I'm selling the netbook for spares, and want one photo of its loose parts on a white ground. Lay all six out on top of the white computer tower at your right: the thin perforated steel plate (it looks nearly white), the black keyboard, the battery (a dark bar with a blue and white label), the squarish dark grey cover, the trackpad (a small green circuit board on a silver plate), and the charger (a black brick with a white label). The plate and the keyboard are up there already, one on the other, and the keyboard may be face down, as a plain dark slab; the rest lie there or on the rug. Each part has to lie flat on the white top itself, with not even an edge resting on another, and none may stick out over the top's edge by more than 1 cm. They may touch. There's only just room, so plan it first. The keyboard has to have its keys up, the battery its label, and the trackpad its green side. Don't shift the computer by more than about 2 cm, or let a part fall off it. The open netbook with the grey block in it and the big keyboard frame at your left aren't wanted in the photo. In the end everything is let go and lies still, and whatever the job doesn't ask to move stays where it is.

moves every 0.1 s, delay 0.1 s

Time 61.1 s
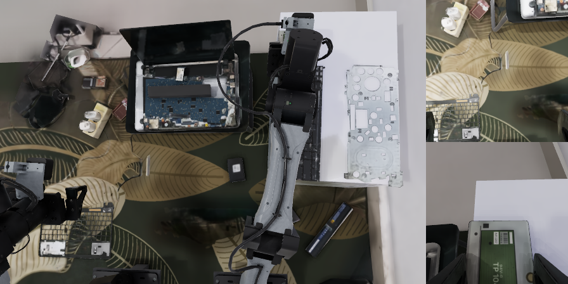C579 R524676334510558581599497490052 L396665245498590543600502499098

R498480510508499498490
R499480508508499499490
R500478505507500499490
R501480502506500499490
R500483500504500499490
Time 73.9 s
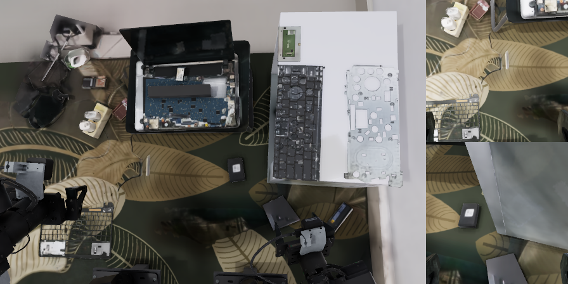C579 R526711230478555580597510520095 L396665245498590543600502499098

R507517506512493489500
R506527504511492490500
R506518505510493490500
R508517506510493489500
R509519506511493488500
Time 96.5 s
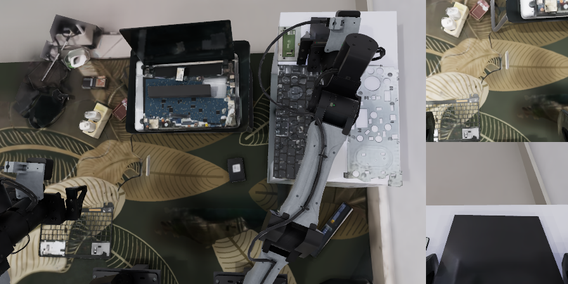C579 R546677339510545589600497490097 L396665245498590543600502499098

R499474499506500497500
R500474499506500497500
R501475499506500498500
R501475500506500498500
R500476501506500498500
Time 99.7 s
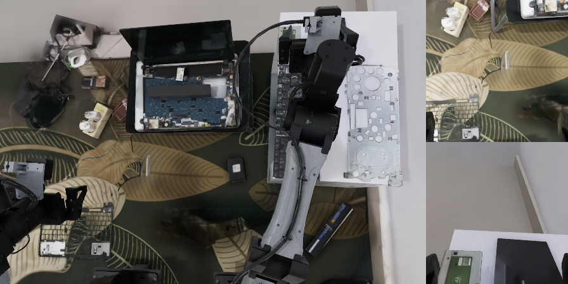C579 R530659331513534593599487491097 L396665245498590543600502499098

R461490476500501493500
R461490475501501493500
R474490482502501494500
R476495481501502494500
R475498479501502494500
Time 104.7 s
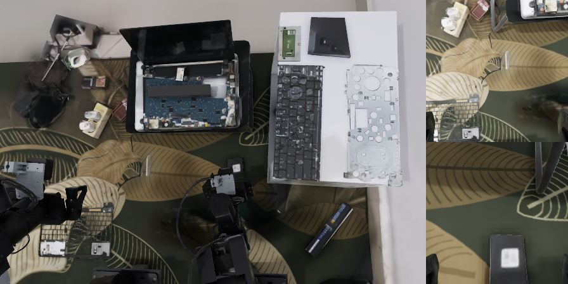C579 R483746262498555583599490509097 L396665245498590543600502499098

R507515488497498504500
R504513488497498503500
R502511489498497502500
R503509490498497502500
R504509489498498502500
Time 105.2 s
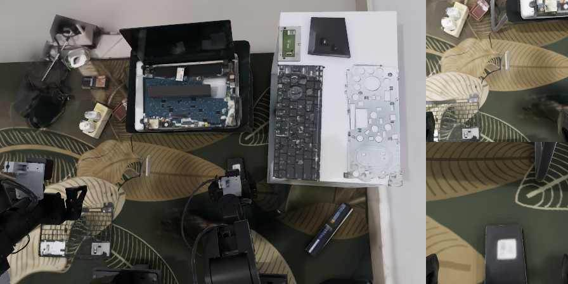C579 R485750260496557582599494509097 L396665245498590543600502499098

R504509489498498501500
R503510488497497501500
R503508489497498501500
R502506490498498500500
R500504490
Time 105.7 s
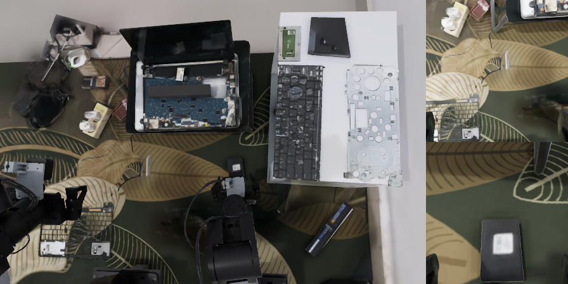C579 R487752260495558582600496509097 L396665245498590543600502499098

R500505490498498500500
R500505490497498500500
R500505490497498500500
R500505491
R500504494
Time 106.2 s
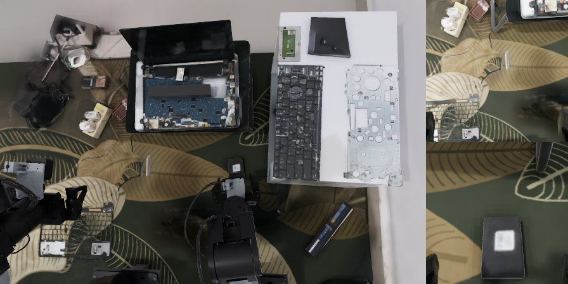C579 R486753257494559581599496511097 L396665245498590543600502499098

R500502497
hold
hold
hold
R501510510501501500489
R501521519501501500489
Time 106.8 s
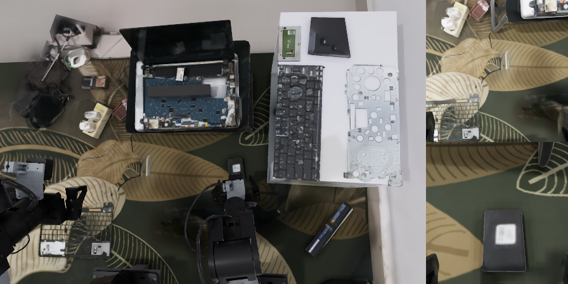C579 R487755258494560580599496511090 L396665245498590543600502499098

R501528524501501500487
R499523525502501500493
R498511519504500500500
R498508513503500500500
R499510508
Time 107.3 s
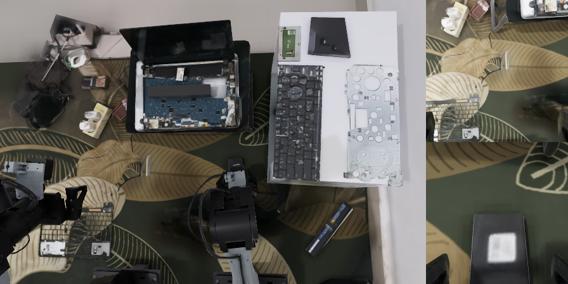C579 R487764264495560580599496510080 L396665245498590543600502499098

R500512506
R500512506
R500509505
R499507505
R499505504
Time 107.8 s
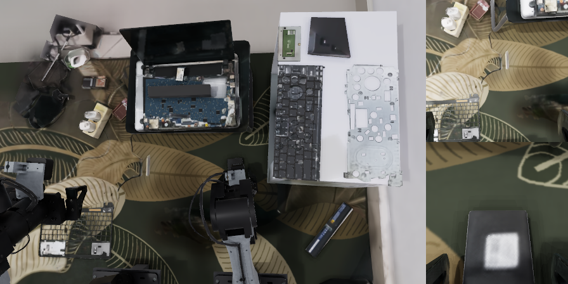C579 R487770265495561579599496510080 L396665245498590543600502499098

R499506504
R499507504
R499507504
R499504503
R499501502
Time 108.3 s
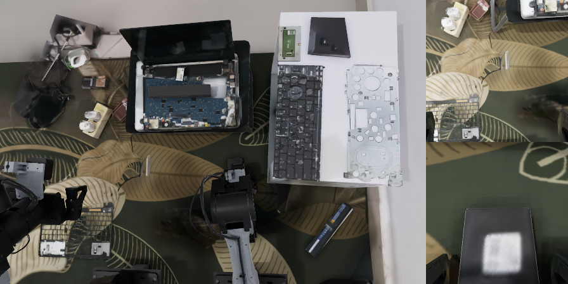C579 R487772265495560580599496510080 L396665245498590543600502499098

R499500502
hold
hold
hold
hold
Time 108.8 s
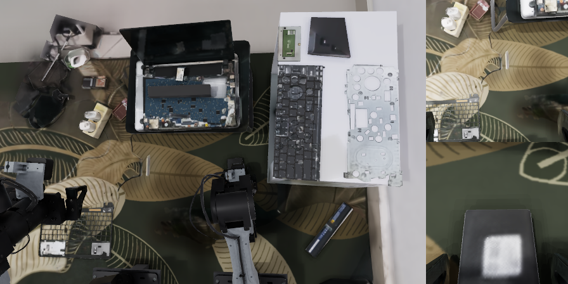C579 R487772266495560580599496510080 L396665245498590543600502499098

hold
hold
R501500500500500501460
R501500500500500501460
R500500500500500500460
R500500500500500500460
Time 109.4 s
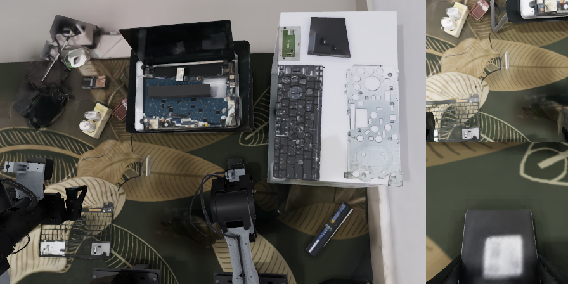C579 R487772266495559580599496510052 L396665245498590543600502499098

R500500500500500500460
R500500500500500500460
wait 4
R500493500502500500490
R500485500503500501490
R499468501506501501490
R498451503509501501490
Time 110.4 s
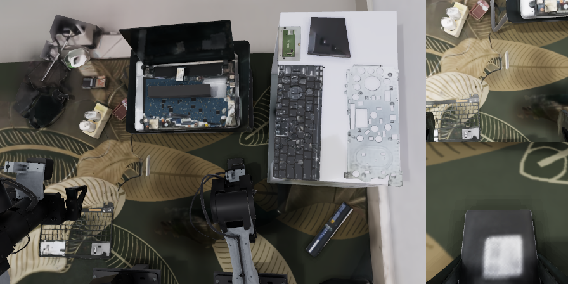C579 R487772264495561579599496510053 L396665245498590543600502499098

R492430509514503501490
R487419515517505500490
R485416513518507500490
R488419508516508500490
R498424503514511499490
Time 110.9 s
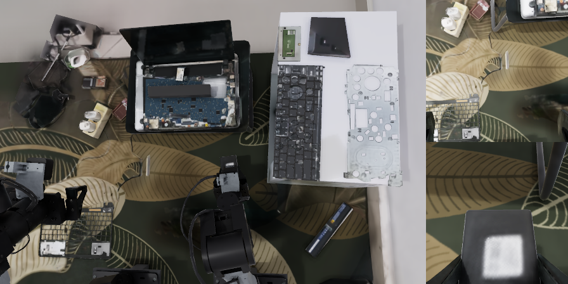C579 R481742266495544590599494508053 L396665245498590543600502499098

R503428501512512498490
R506430503511512498490
R508432504510512497490
R509432510508512497490
R509428515508511497490
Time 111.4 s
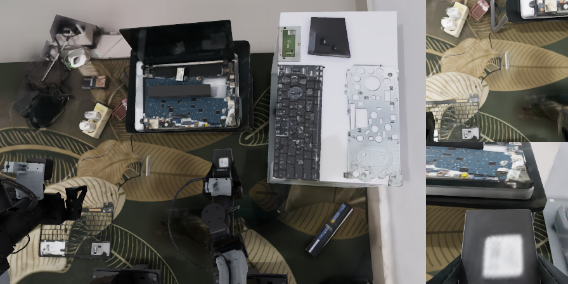C579 R481710269506527596600491496053 L396665245498590543600502499098

R509426520507510497490
R510426521506510497490
R512427524504509497490
R515426526504509497490
R520425529503509497490
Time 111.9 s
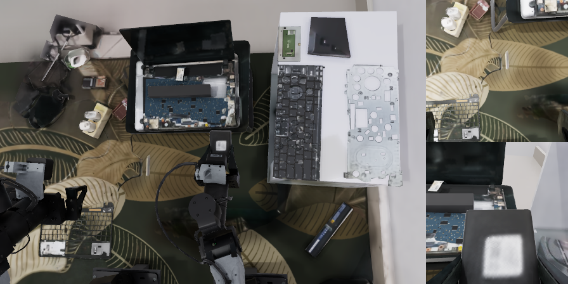C579 R482688278514522597599490488053 L396665245498590543600502499098

R524425531503508497490
R529431534501507498490
R532438535499505498490
R537445535498502499490
R540449535498500499490
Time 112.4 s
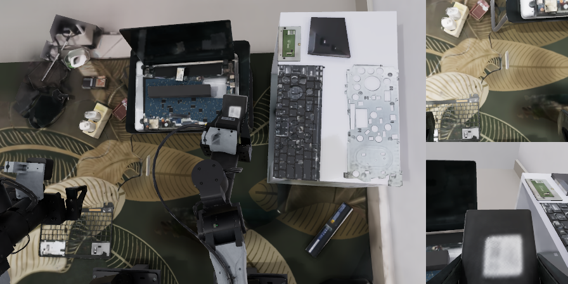C579 R495664294524521595597488478053 L396665245498590543600502499098

R538458529498498500490
R533465524499497500490
R527470520500495500490
R516473513501495500490
R519472514503495500490
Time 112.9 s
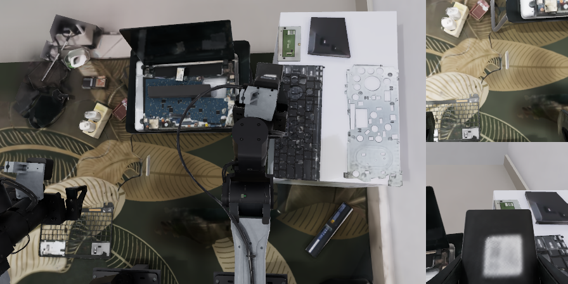C579 R513657306526529592597487477053 L396665245498590543600502499098

R523470515504495500490
R531467520505496500490
R525468515506497500490
R524471514506496499490
R524473514505495499490
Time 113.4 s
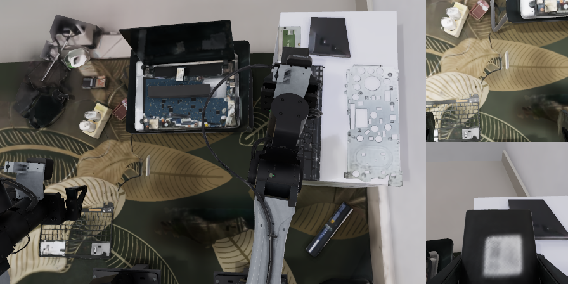C579 R525657312525532591597489478053 L396665245498590543600502499098

R529472519506494499490
R524472514506496499490
R525476513506496499490
R524477514507494499490
R529475518508494498490
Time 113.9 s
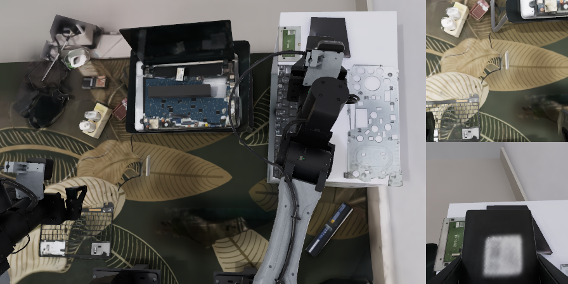C579 R538658319520533592598491482053 L396665245498590543600502499098

R523476513507495498490
R525478512507495498490
R525479513508494498490
R529479518509494497490
R523479513508495497490
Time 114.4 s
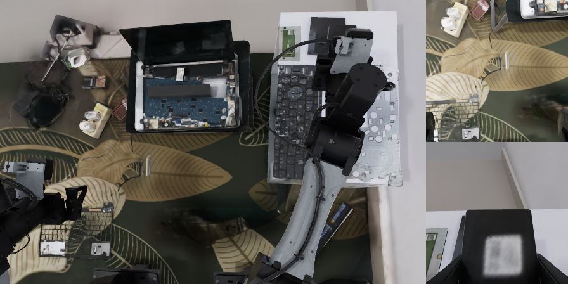C579 R551660325518533593598492484053 L396665245498590543600502499098

R524482513508495497490
R523483513509494497490
R525482516510494496490
R521481512509495496490
R517483509508496496490
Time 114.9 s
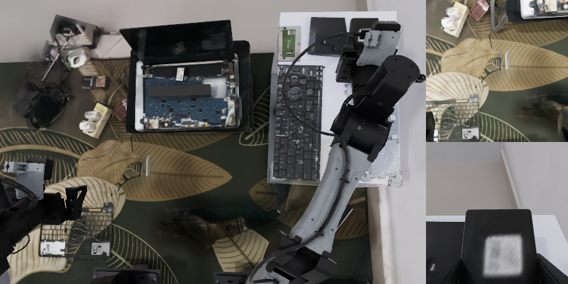C579 R563667330515532594599493486053 L396665245498590543600502499098

R510481507508496497490
R507480507507496497490
R507480507507496497490
R506478504507497497490
R503481501505497498490
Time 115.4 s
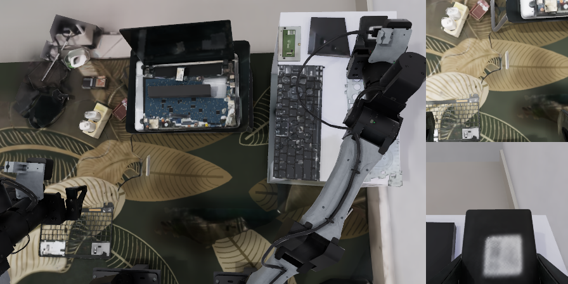C579 R568671333513531594599494488053 L396665245498590543600502499098

R500481499504498498490
R498481500504498498490
R498482500504498498490
R498483500504498498490
R499485501504498498490
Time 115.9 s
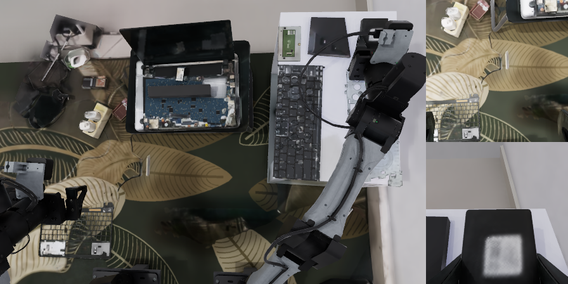C579 R569673333513533593599495488053 L396665245498590543600502499098

R498483501504498498490
R498482500504498498490
R498481500504498498490
R498481500504498498490
R498481500504498498490
R498481500504498498490
R499482500504498498490
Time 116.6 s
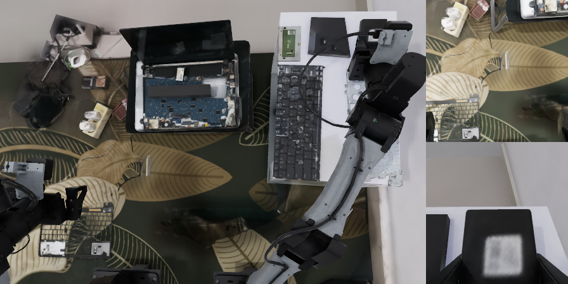C579 R568673333512534593599496489053 L396665245498590543600502499098

R499484500504499498490
R500489500503499498490
R501493500
R501494500
R501494500
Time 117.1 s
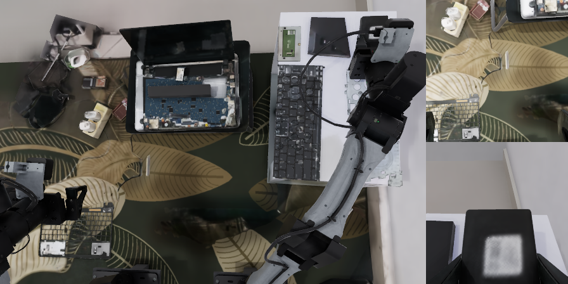C579 R568670333511532594599495490053 L396665245498590543600502499098

R501494500
R500494500
R500494500
R500495500
R500495500
R500496500
R500497500
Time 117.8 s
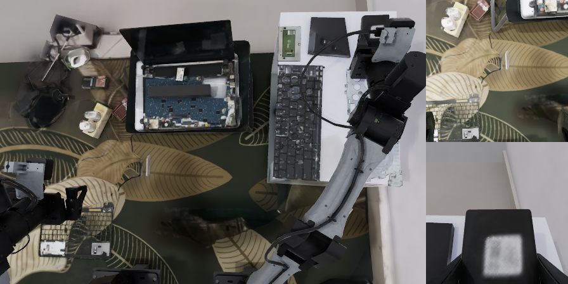C579 R568670333511531595599494490053 L396665245498590543600502499098

R500497500
R500498499
hold
hold
hold
R500503499499500501509
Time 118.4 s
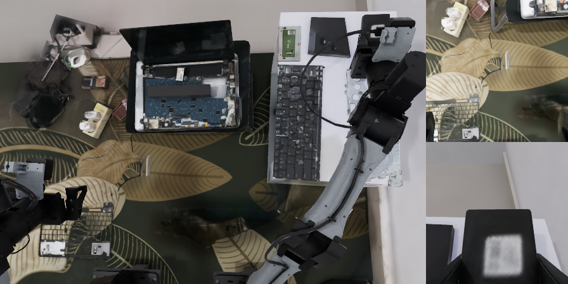C579 R568669333511530595599494490053 L396665245498590543600502499098

R500508500498500501500
R500511500497500502500
R500515500496500502500
R500519500495500503500
R500522500495500503500
R500522500494500503500
R500525500494500504500
R500528500493500504500
R500530500493500504500
R500532500492500505500
R500532500492500505500
R500531500492500505500
R500530501493500504500
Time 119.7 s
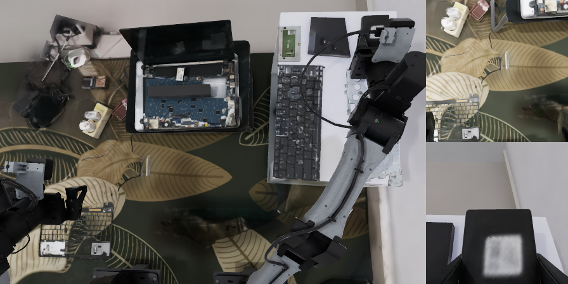C579 R568670333511531594599494490053 L396665245498590543600502499098

R500529501493500504500
R501528501494500504500
R501528501494500504500
R500526501494500504500
R500520500495500503500
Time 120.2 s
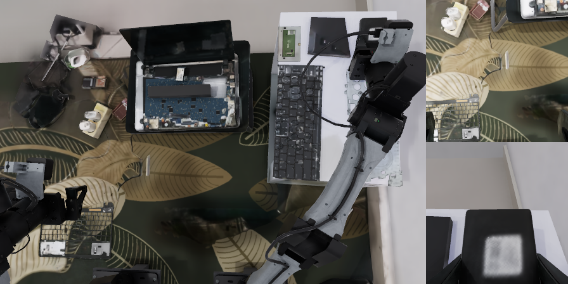C579 R568674333510534594599496490053 L396665245498590543600502499098

R500513499496500502500
R500513499496500502500
R499513499497500502500
R500512499497501502500
R500512499497501502500
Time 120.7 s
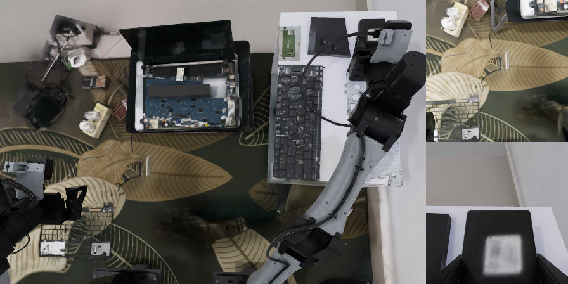C579 R568674334510534593599496491053 L396665245498590543600502499098

R500512499497501502500
R500512499497501502500
R500512499497501501500
R500510499
R500504499
R500504499
R499504499
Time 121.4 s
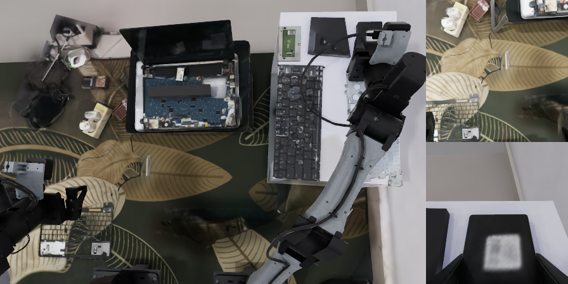C579 R568676333510535593600497490053 L396665245498590543600502499098

R499504499
R499504499
R500504499
R500503499
R500504499
R500503498
R500503498
R500502498499500500514
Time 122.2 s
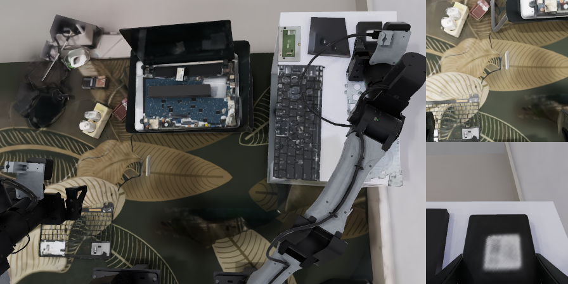C579 R568676334510535593600497490053 L396665245498590543600502499098

R500500498499500500513
R499497499500500500508
R497498499
R497498499
R497498499
R497498500
R497498500
R497498499
R497498500
R497497500
R497497500
R498497500
R497497500
R497497500
R498490500502499499500
R498483500504499498500
R498476500506499497500
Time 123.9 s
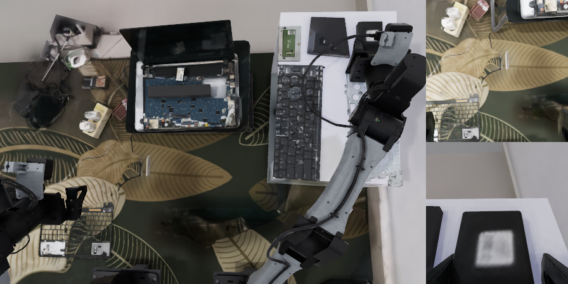C579 R569676333511536593599497489065 L396665245498590543600502499098

R498471500507499496500
R499459501511499494500
R499447501514499492500
R499432499518499490500
R499417497522499488500
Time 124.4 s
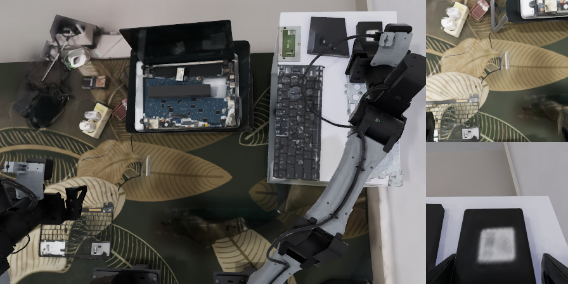C579 R569676332511537592599497489065 L396665245498590543600502499098

R499418498522500488500
R500423499522500489500
R502431486518500491500
R503439473513499492500
R504441476513499493500
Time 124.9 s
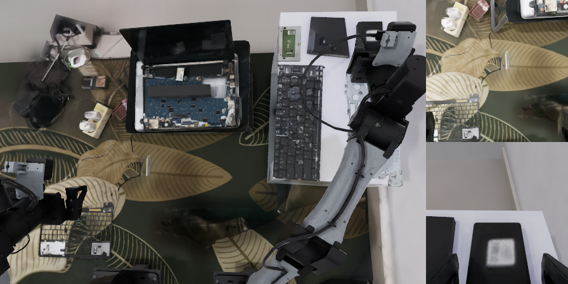C579 R567670329512535593599495490065 L396665245498590543600502499098

R505437470513499493500
R507442464511500494500
R505451466509499495500
R505452464508499495500
R504454462508499495500
